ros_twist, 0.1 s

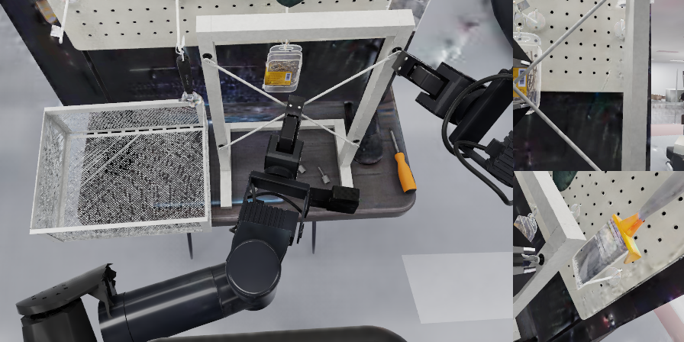R 509 -223 430, 84 32 -44, 1 -82 -57, 13. L 536 -80 280, 96 -27 -1, -1 0 -100, 34. Camera 137 0 925, 41 -1 -91, -3 -100 0

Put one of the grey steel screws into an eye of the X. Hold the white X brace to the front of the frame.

right_twist: {linear: {x: 0.035, y: 0.001, z: 0.001}, angular: {x: 0.00, y: 0.00, z: 0.00}}
right_gripper: {position: 0.000}
left_twist: {linear: {x: 0.001, y: 0.007, z: 0.002}, angular: {x: 0.08, y: 0.00, z: 0.08}}
left_gripper: {position: 0.000}
